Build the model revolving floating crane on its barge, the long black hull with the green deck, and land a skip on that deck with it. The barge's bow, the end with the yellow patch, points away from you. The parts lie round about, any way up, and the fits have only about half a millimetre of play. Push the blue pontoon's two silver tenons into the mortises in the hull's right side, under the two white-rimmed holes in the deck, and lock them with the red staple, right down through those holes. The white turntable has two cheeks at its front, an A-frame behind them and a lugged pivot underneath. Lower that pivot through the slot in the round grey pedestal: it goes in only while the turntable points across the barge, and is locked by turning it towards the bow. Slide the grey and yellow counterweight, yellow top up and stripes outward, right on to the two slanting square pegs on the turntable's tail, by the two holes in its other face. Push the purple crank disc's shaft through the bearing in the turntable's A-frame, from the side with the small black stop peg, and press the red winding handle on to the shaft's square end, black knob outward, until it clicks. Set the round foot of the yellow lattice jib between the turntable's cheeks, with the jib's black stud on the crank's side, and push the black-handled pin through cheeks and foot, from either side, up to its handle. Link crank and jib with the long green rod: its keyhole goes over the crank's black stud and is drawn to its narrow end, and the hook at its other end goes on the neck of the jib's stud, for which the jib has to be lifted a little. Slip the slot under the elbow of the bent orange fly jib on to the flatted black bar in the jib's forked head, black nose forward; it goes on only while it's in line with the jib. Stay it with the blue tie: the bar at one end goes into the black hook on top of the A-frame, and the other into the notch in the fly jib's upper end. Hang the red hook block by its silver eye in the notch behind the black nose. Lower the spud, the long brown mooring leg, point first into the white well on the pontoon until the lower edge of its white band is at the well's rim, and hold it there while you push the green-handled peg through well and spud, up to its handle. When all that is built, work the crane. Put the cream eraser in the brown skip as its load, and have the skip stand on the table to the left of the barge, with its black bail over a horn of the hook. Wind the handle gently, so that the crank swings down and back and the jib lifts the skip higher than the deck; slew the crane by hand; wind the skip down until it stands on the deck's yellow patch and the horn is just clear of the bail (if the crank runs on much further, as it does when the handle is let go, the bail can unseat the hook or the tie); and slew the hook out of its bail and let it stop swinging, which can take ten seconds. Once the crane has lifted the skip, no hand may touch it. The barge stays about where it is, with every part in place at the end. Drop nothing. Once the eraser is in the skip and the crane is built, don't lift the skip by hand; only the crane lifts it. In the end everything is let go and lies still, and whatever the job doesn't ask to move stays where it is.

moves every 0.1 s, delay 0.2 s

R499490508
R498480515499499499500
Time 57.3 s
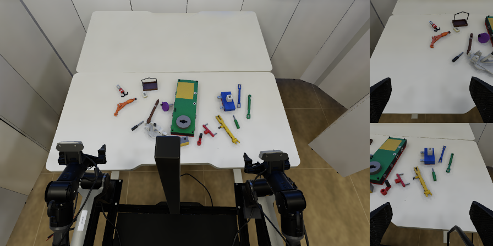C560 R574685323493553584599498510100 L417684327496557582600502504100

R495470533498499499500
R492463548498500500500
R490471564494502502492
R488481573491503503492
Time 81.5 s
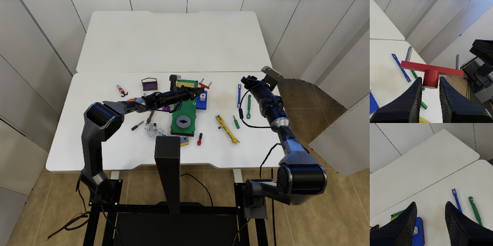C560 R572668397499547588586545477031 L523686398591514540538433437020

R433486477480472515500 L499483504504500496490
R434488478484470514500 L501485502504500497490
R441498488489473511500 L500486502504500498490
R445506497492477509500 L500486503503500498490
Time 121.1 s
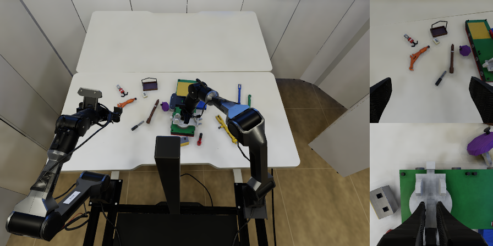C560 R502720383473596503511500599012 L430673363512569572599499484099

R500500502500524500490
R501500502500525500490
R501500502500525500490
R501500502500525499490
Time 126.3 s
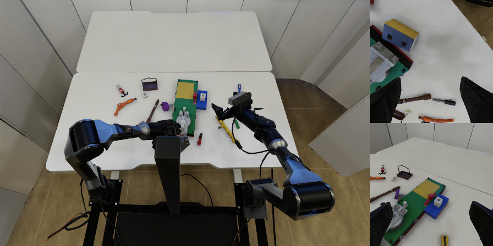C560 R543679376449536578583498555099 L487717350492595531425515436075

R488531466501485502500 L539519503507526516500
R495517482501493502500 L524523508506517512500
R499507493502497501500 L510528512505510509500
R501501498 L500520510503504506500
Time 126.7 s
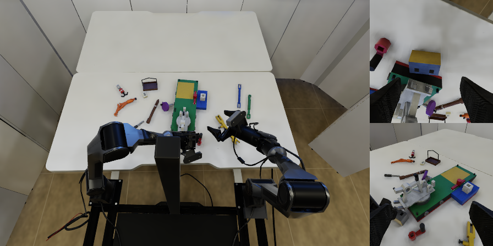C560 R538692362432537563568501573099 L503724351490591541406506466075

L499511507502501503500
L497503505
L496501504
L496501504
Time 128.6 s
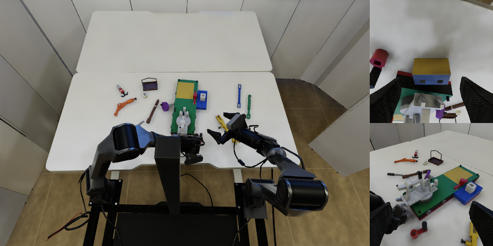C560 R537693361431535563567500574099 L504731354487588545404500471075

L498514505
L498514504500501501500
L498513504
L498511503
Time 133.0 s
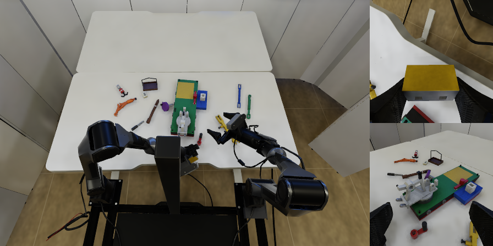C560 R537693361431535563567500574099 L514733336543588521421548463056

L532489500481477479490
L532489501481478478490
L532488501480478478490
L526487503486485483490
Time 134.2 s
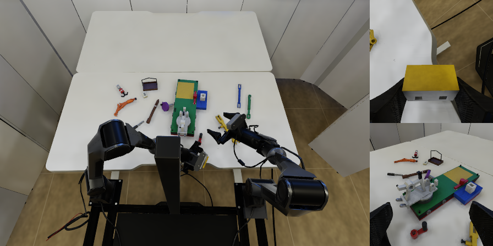C560 R537693361431535563567500574099 L526734333562577512461544420056

L502496501
L501496501
L501497500
L501498500
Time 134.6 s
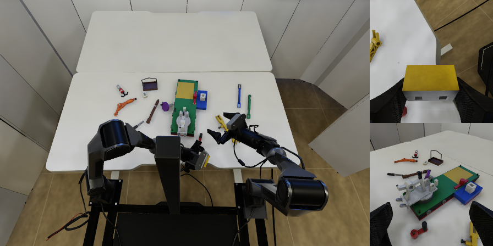C560 R537693361431535563567500574099 L527733334564576513462545419056

hold
L507500500493494494490
L514500499487488489490
L518501499481483484490
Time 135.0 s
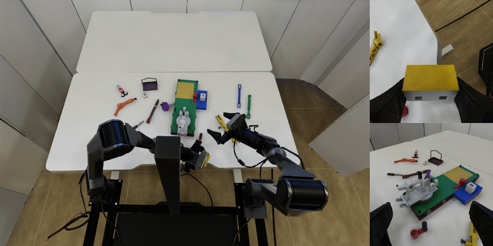C560 R537693361431535563567500574099 L528732334565575513463546419056

L519504500479482483490
L518505502478481482490
L516504503478481481490
L514503505479481480490
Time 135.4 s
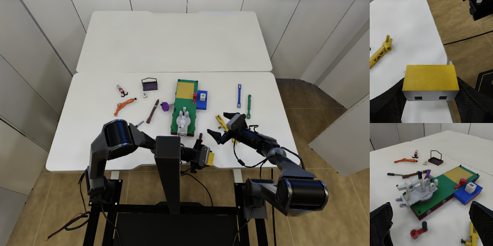C560 R537693361431535563567500574099 L534730334575565512484535408056

L512503507480481480490
L508504510481481479490
L505504512482481479490
L503502515484481478490
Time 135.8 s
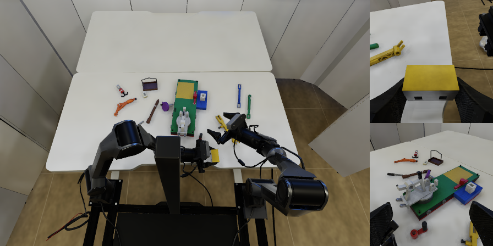C560 R537693361431535563567500574099 L541728337587547517513512402056

L502500517487481478490
L502498518493479481490
L503496519499478484490
L508501515500479490490
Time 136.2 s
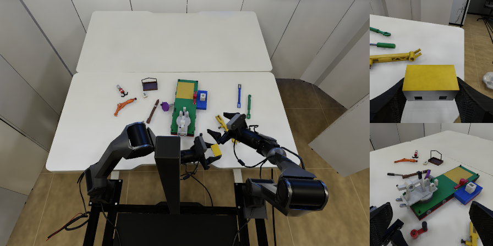C560 R537693361431535563567500574099 L542728342591530529533493406056

L511507512498480494490
L509513511499480499490
L505515512499479502490
L504518513499481510490
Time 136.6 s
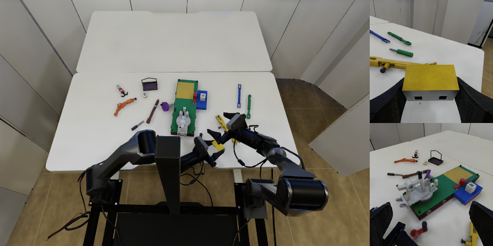C560 R537693361431535563567500574099 L546726349583518552555485418056

L505520512497484516490
L499523514496488520490
L493524515496490521490
L491521511491496520490
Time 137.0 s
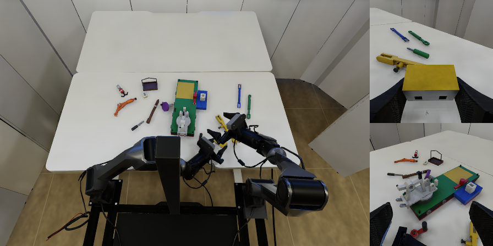C560 R537693361431535563567500574099 L548728354570524567570490430056

L492514508487500519490
L493515504488502512490
L494516502491502506490
L496514500494502502490
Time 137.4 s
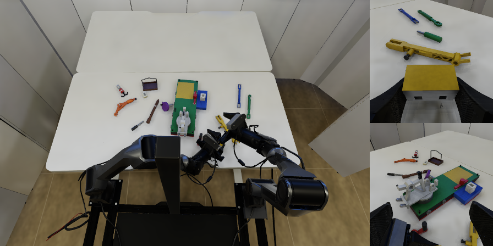C560 R537693361431535563567500574099 L546734358559544568575500434056

L498511497496502502490
L498510495498502502490
L498509495498501502490
L498509496498501502490
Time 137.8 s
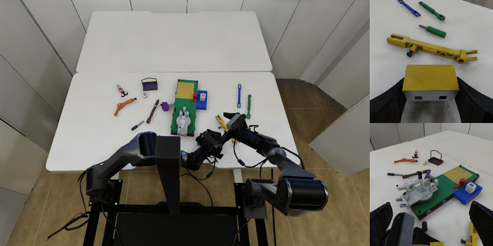C560 R537693361431535563567500574099 L545735359559548565575498434056

L498509496498501502490
L497508496
L498506497
L499505498
L500503499
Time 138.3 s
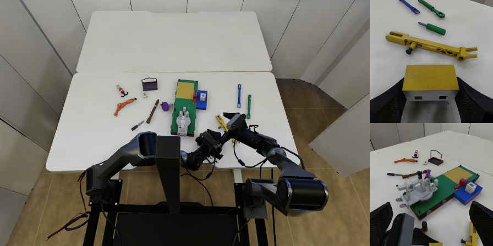C560 R537693361431535563567500574099 L545736359559549564575498433056

L500502499
hold
hold
hold
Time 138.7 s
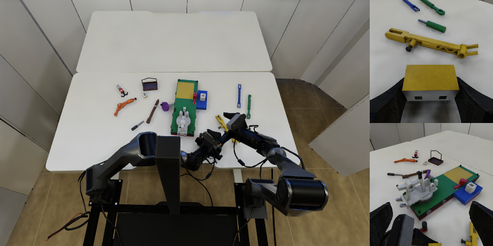C560 R537693361431535563567500574099 L544737359558550564574498433056

L501501499501500500490
L502503498501500499490
L503504498
L503503499502500498490
L503501500503500498490
L502500501
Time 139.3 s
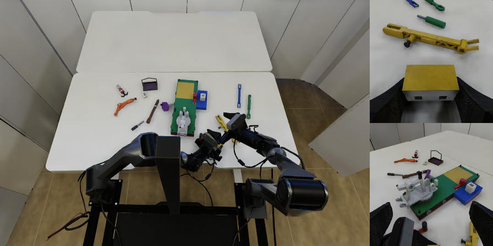C560 R537693361431535563567500574099 L544739358558551563574498433056

L502499501
hold
hold
hold
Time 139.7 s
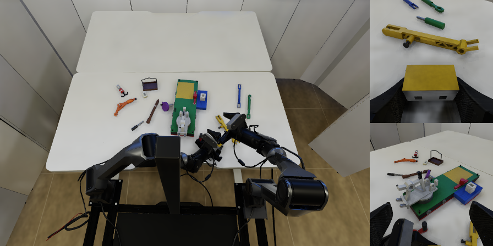C560 R537693361431535563567500574099 L545740358559549564574498433056

L501499500500500500514
L500500500500500500512
L498494497500500500507
L495489494
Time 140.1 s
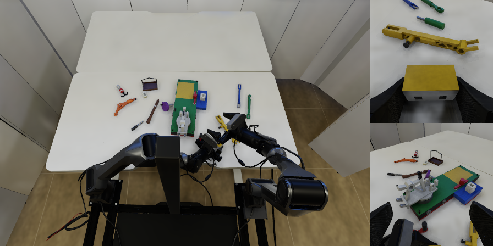C560 R537693361431535563567500574099 L545739358559549564574498433063

L492483490
L489479489
L491485493
L494492497
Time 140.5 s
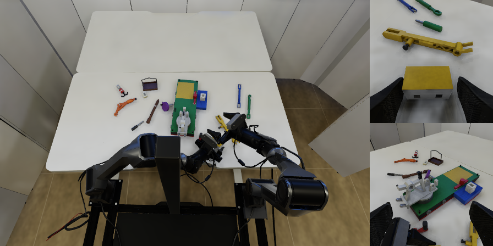C560 R537693361431535563567500574099 L544736356560548564574498432067

L495498499
L495500499
L496499499
L496499499
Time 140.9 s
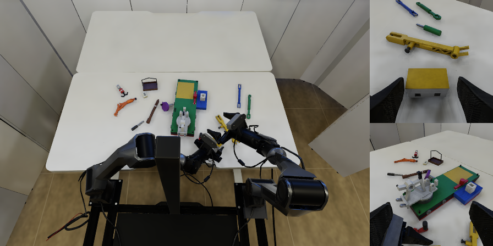C560 R537693361431535563567500574099 L543733355560548564574498433067

L497499500
hold
hold
hold
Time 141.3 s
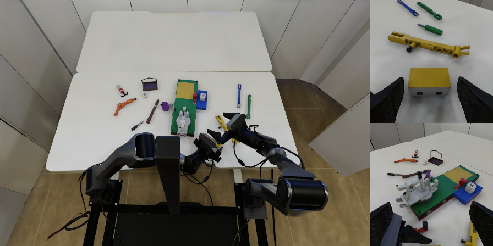C560 R537693361431535563567500574099 L542733355559548564574498433067

hold
R503500508499504501500 L496500497500503498500
R507501516498509502500 L492499495501505496500
R511506527494515504500 L489495490494504497500
R515511534491519505500 L488490488488502498500
R520522541487524503500 L492486485483502500500
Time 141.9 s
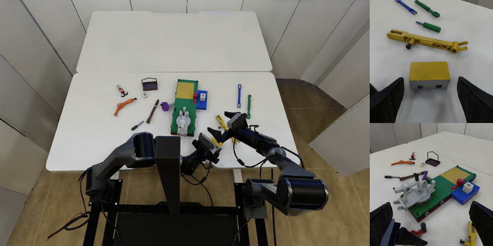C560 R539693363433534566571503570099 L540733353562549562571498430067

R523531544484528501500 L494487482480502501500
R528537540481529496496 L496488486483501504500
R531541535478529492500 L498487491487501506500
R532538526475527490492 L492472510495503502500
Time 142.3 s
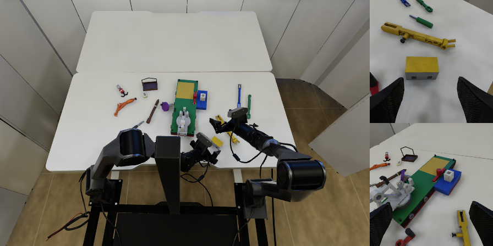C560 R545701375451543575587517547098 L538728347564558551569486429067

R531536518473526489494 L486456527501504496500
R528530508471525491492 L475446541507501491505
R524527499470525494495 L466446545510500490505
R517522490469524497493 L458449541511499489511
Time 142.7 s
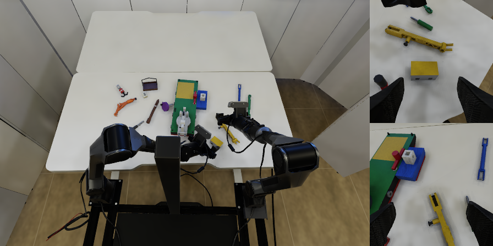C560 R556713383480568571598516512089 L535717351565561546568482429068

R512518484469524499494 L453450537511498489509
R504514477469523503492 L446453530511499490512
R498512472468523505495 L441454526511499490509
R489508468468522507500 L435461517512499492513
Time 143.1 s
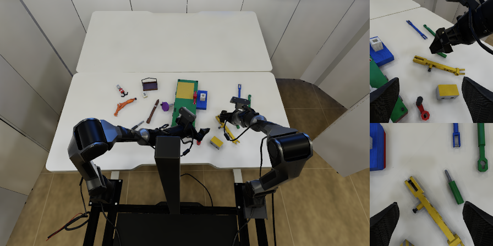C560 R561720380499588547597512480080 L520700364570547553567482428081

R482506466468521509500 L431467509512500494509
R476503465468520510500 L429481498511500499508
R472502465468519511500 L429492490509501502500
R471502468472516510500 L438507484507502506500
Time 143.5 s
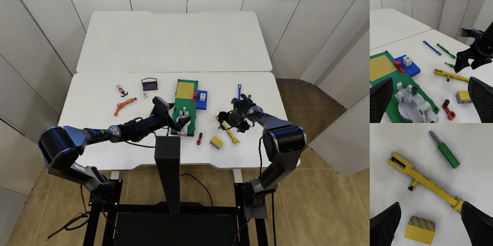C560 R558723371498599515588509453077 L497687370572534560567487427097

R471503470475513510500 L447517480504502508500
R477512477482509507500 L462522479501503508500
R482520483488505505500 L472522481499502506500
R489516490494502502500 L486514488499502503500
